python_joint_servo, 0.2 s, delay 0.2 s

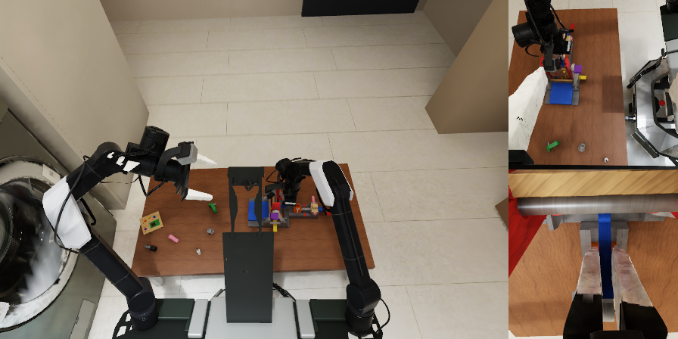R joints 27 122 -100 41 -11 -64, 394 -147 383, 0 7 -100, 100 -5 0, 10. L joints -58 71 -104 58 -14 40, 237 106 814, 1 -89 -46, -100 0 0, 101. Camera -175 -26 1455, 57 1 -82, 0 -100 -2
right.servo_j([0.465, 2.130, -1.748, 0.708, -0.195, -1.109])
right.gripper.move(0.010)
left.servo_j([-1.018, 1.247, -1.813, 1.016, -0.243, 0.695])
left.gripper.move(0.101)

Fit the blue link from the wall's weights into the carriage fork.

right.servo_j([0.470, 2.154, -1.766, 0.703, -0.192, -1.106])
right.gripper.move(0.000)
